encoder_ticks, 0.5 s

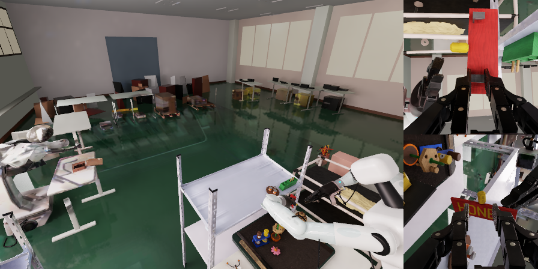R joints 100 -35 -107 55 -5 -64 -121, 462 -94 372, 27 85 -44, -4 47 88, 29. L joints -96 59 57 -37 -122 -80 -5, 514 -2 387, 16 -86 -48, 99 17 3, 16. Camera -117 1122 1421, 79 -45 -42, -49 -87 0
3190,1650,827,2676,1993,1322,675,29,954,2723,2700,1627,656,1137,1991,16

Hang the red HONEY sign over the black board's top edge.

3190,1650,827,2676,1993,1322,675,29,970,2751,2669,1657,671,1117,1969,0
